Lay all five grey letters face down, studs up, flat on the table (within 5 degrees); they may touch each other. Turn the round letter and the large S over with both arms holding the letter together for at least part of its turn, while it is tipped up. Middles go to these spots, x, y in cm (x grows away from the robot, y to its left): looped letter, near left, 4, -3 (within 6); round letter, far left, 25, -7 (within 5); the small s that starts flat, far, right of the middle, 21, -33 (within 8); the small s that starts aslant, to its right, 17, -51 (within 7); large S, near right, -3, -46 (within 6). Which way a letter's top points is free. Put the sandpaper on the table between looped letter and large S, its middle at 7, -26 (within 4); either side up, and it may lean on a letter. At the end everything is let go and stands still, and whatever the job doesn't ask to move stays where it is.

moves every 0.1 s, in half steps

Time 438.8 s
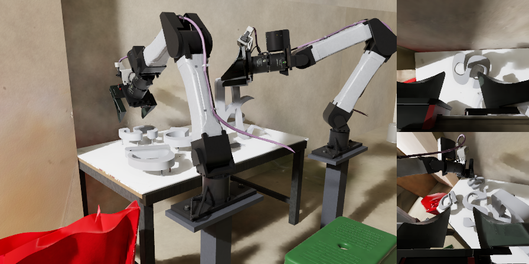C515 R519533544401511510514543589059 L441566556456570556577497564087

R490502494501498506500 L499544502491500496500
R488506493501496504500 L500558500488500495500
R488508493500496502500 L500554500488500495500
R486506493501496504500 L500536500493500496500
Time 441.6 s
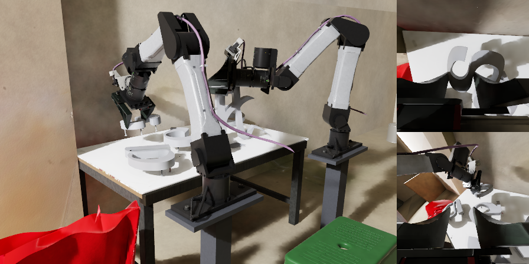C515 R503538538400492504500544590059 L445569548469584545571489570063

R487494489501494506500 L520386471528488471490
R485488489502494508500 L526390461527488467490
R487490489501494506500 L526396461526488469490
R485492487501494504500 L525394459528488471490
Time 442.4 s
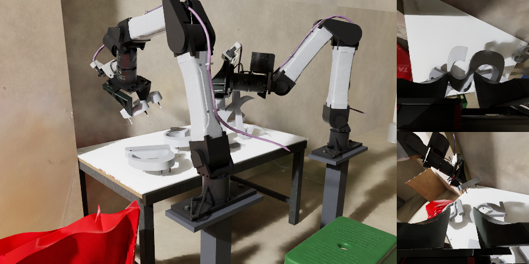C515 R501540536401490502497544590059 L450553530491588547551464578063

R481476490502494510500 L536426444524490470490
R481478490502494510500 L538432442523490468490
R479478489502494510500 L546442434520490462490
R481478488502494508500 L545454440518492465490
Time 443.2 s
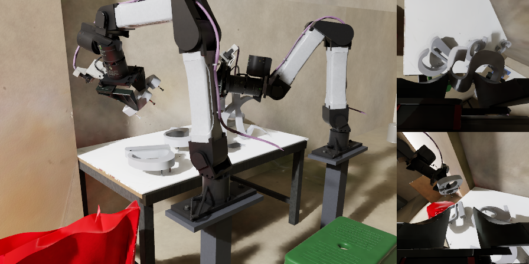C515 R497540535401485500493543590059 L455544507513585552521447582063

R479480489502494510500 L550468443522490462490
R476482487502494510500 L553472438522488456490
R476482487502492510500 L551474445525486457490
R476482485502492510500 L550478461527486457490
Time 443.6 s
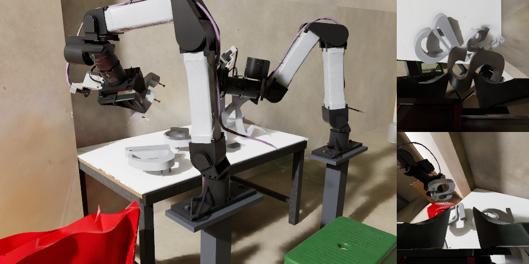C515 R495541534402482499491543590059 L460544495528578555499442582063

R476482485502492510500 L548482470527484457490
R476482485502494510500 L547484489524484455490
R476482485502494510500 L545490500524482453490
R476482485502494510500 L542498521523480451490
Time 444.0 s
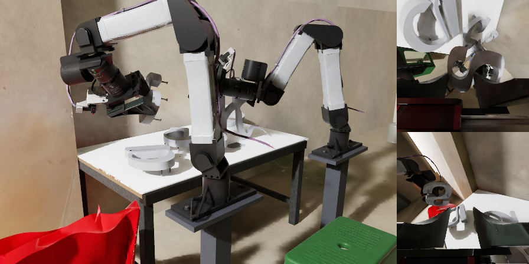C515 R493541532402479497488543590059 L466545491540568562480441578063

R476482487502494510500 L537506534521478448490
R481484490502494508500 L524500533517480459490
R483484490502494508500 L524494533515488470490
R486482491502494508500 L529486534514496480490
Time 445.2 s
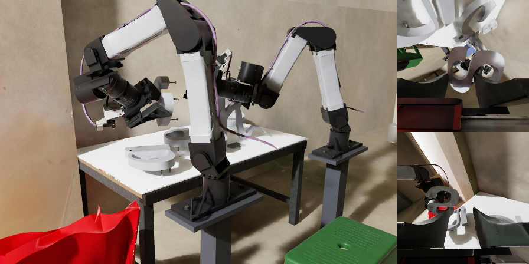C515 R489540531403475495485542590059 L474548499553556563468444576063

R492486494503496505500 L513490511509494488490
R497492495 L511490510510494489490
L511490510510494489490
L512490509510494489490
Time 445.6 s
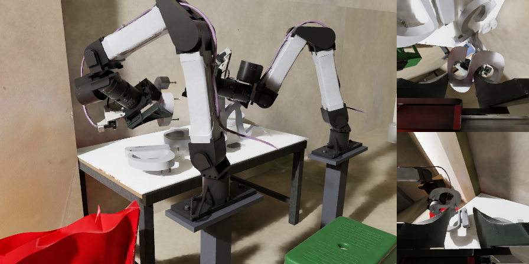C515 R489539530404474493482541589059 L475549499554555564466444576063

L510488508508494492490
L506488507507496494490
L503488503
L502492501
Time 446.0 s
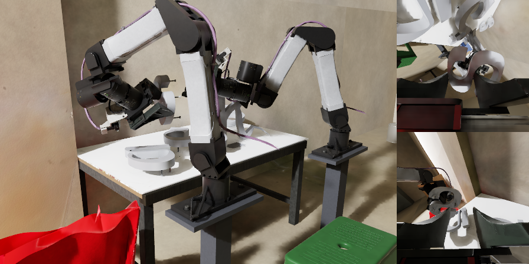C515 R488539530404473493482541590059 L475548500554550567462443573063

L502496500
hold
hold
hold
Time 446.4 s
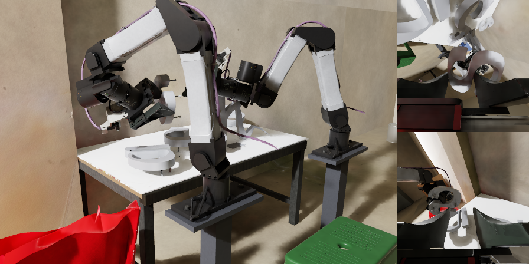C515 R488539530404473493482540590059 L475547500554550567462443573063

hold
hold
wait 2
L501504506497502503490
L501508512495502505490
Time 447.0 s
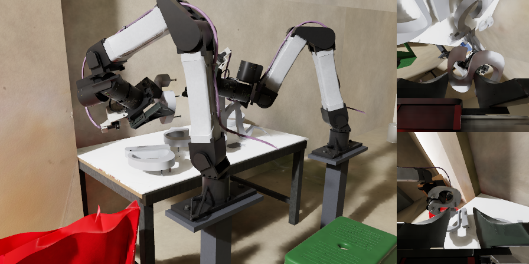C515 R488539530404473493482540590059 L476547501554551567464442573063

L502506510495502503490
L500504502
L498504499
L498506499
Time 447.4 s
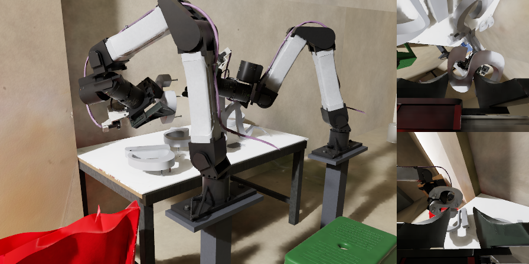C515 R488539530404473493482540590059 L476548502554551567464442573063

L498506499
L498504499
L521504509497512503490
L541502519499520502490
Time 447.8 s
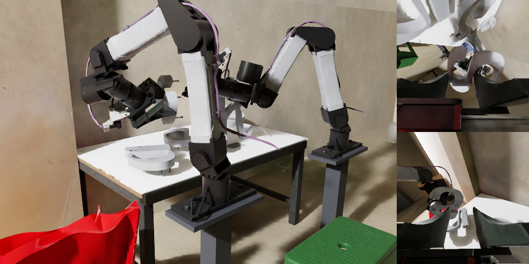C515 R488539530404473493482540590059 L478548503556552564467444576063

L537500518500518502490
L532500515500516500490
L529500512500514500490
L530500513500514502490
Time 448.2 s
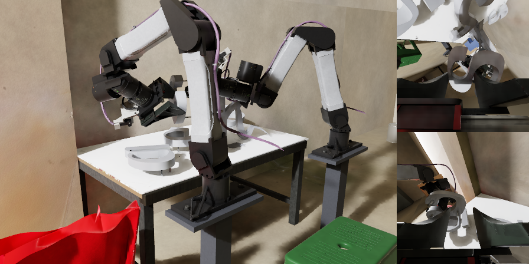C515 R488539530404473493482540590059 L485548506563553557475444579063

L518500508500508502490
L514498507500508500490
L514498505500506500490
L516500507500508502490
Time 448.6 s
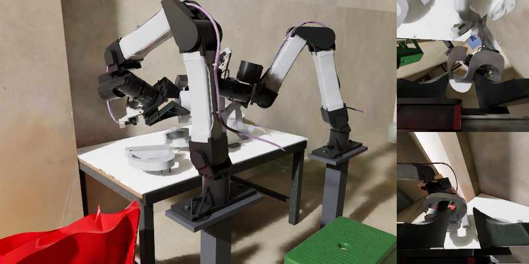C515 R488539530404473493482540590059 L488548507565553554479444580063

L514500507500508502490
L515498505500508500490
L514498505502506500490
L507500504
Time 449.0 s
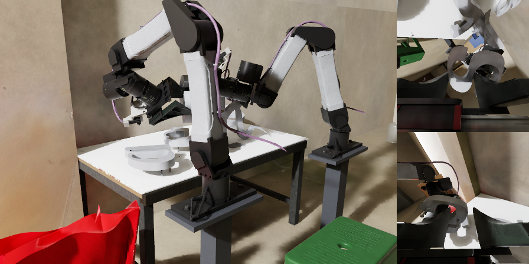C515 R488539530404473493482540590059 L491548508567553552482444581063

L505498503
hold
hold
hold
R500500500498500499460
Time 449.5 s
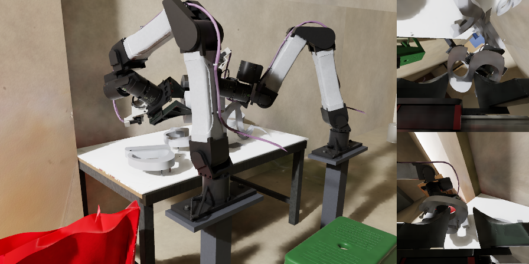C515 R488539530404473493482540590050 L491548508568553551483444581063

R500500500500500498460
R500500500500500500460
R500498500498498500469
R500498500498498500469
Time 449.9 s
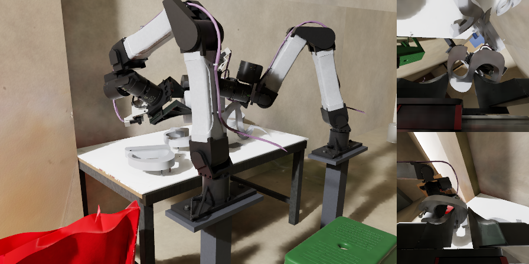C515 R488539531404474494483540590032 L491548508568553551482444581063

R500498498498498500469
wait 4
L500500500500502500524
L500500500500502500524
L500500500500502500519
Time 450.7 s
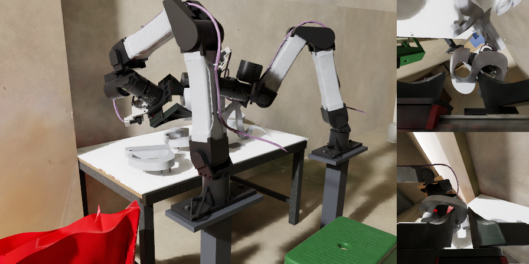C515 R488538531404472494482542589032 L491548508568552552483443581085

R502508491
R502508500 L496502501
R501506506 L496504501
R499506506 L496504501
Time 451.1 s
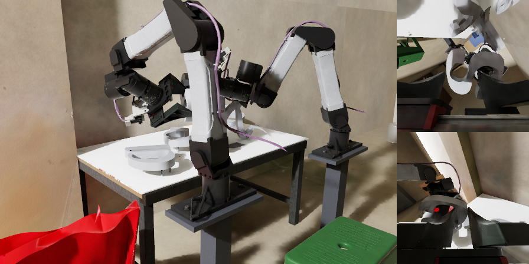C515 R488538530404473492481541589032 L491548508568552552483443580086

R499506506 L467504491499488502500
R501504506 L441504483499476502500
R501504504 L419504472499466502500
R501504504 L414504465498462500500
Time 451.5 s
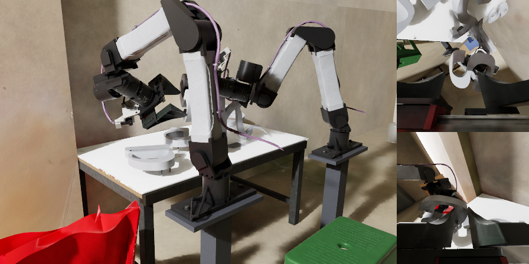C515 R488538530404473492481541589032 L483548505561552560472443577086

R501504504 L429502468498468500500
R493498516491512490490 L437514468496486509500
R488490526483522479490 L441524467496502519500
R486462538475528479490 L441536467494518528500
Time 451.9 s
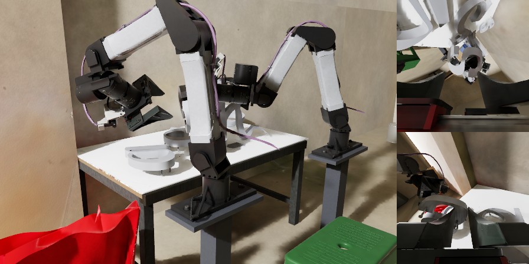C515 R487549532400491498494544589032 L473548501553554566469440574086

R486406546470532493490 L447544465492528535500
R489380556467536500490 L451544466489534540492
R492386562467536498490 L452542464489536542492
R496400569466536496490 L454540464489536542486
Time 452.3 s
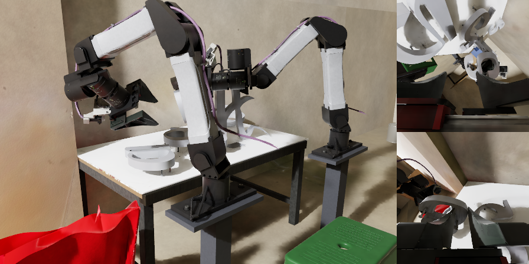C515 R486544538401508515517553583032 L466552499551565557493438578077

R498402570466538496490 L456538463487538540490
R500402580466540496490 L459534467486538538487
R504398585467540498490 L460532468487538540492
R508400586467540498490 L463530472487538540489
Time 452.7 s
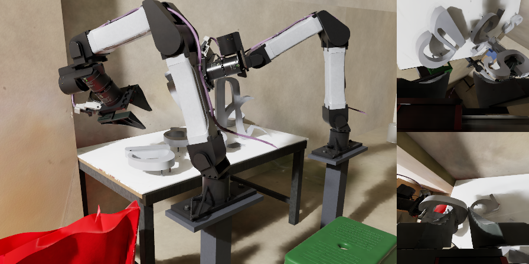C515 R487541549409529531542557570032 L460555496545576547519441578061

R510402586467538500490 L465526475485538541493
R512408586469538499490 L464524478485538541491
R510420584469538499490 L462522480485538541494
R510440584470538495490 L462520480487536542491
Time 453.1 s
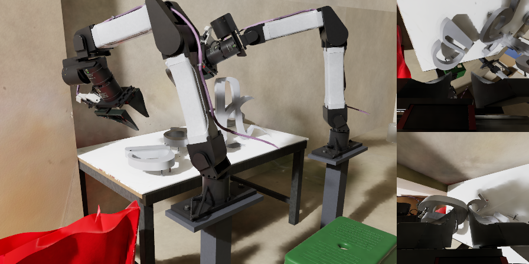C515 R491534562421545542561559553032 L458557494537586536544450574050

R508464585469538491490 L463516482487536542494
R512484584470538487490 L467510481487536542493
R512490584471538488490 L467502483488536546495
R513496581472538488490 L468496485489536548500
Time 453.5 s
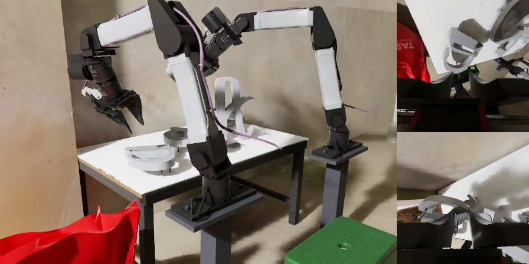C515 R496536574439564547579552531032 L454560495527593527566462565042

R515502579472538488490 L474492484489536548500
R516514574472536488490 L477494481488536546500
R515524571475536490490 L482500477487534542500
R505514548481526496490 L486502477487524530500
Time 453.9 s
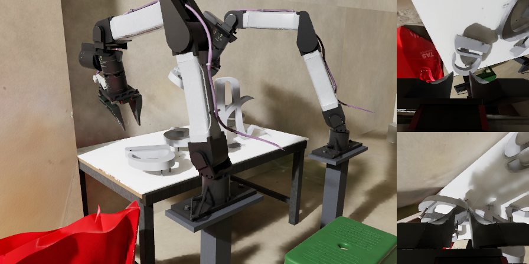C515 R502542586459578548590542510032 L452559495511597523583479551042

R506522542483524496490 L488502476486522528500
R512530540480526494490 L487504478487522532500
R512528540482524494490 L489502480488520529500
R514542542482526494490 L490500482488520529500
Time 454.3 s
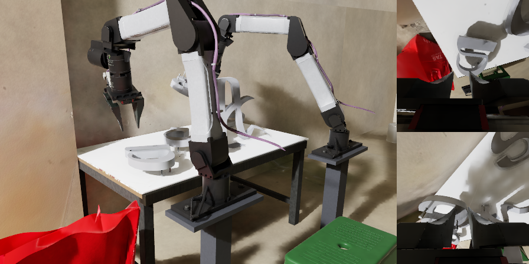C515 R505549591471585544594533497032 L452560495501598520591491541042

R514548540484526492490 L488502482488520529500
R517552535483526490490 L490504482488520529500
R512560534483524490490 L491502480488520529500
R509566529486522491490 L489502480488520529500
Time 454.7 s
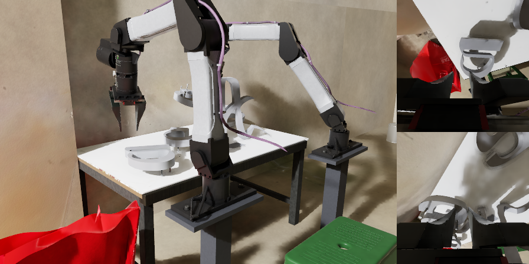C515 R509560595485591539596523485032 L452561495490598519595504530042

R508564525486518491490 L489502480488518529500
R506546517488514495490 L491502480489512523500
R503540512491512496490 L493512479487508513500
R498532509493510497490 L491520481487504507500
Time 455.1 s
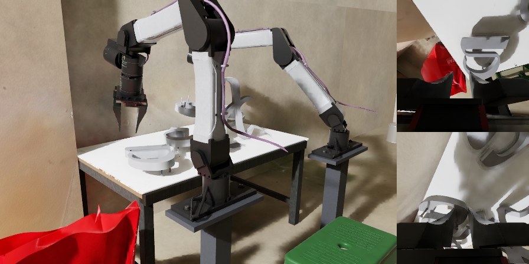C515 R510570597493593535597515479032 L452562495484597518597512522042

R499532506495508497490 L492526483487502505500
R499532506495506497490 L494528485486500503500
R499526506495506497490 L496528484486500501500
R499524506496506499490 L494530485485500499500
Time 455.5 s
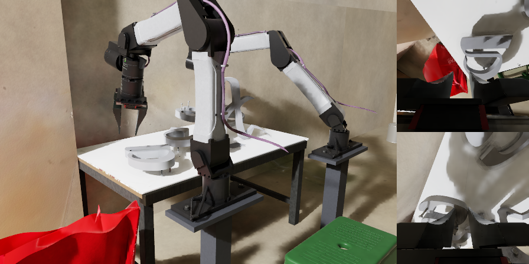C515 R510575597496594533597511478032 L452563495483597517597513520042

R499524506496506499490 L494530485485500499500
R499518506496506499490 L494530485485498499500
R500520508498506499490 L494528485485498499500
R500522508498506499490 L494530485485498499500
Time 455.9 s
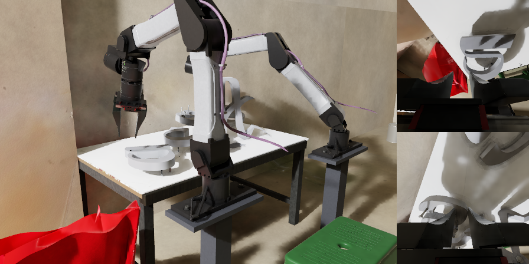C515 R511578596499595532597509478032 L451566495485598515597512519042

R500512508498506500490 L494526485488498501500
R498506509499506502490 L497520486490498502500
R498504509499506502490 L497518486490498502500
R498504509499506502490 L496516484490498502500
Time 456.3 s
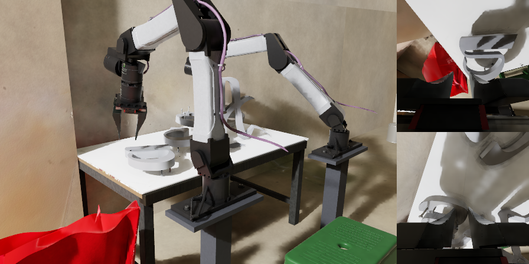C515 R511579596499595532597508478032 L452567495485598514598512518042

R498502509499506502490 L494514485490498502500
R498502509499506502490 L496514484490498502500
R498500509499506502490 L495512489492498502500
R497496507 L496510493494498501500
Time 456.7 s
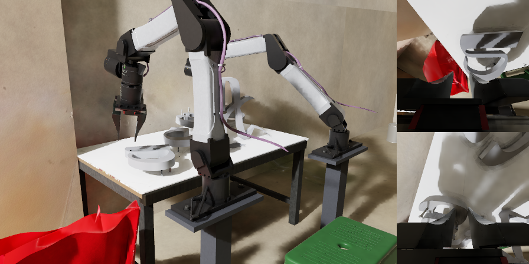C515 R511580597500595531597508476032 L451568493484598511597514518042

R497494503 L499506496
R498496500
hold
hold
